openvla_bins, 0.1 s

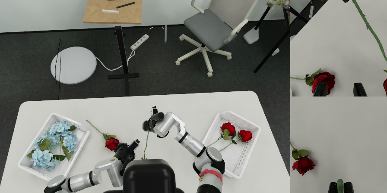R 25 189 1263, -33 21 92, 94 12 31, 5. L -100 298 1196, 18 -21 96, 72 69 2, 35. Camera 1417, 0 -46 -89

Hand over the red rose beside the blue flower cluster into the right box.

137 127 129 131 130 108 0 128 128 128 128 128 128 103
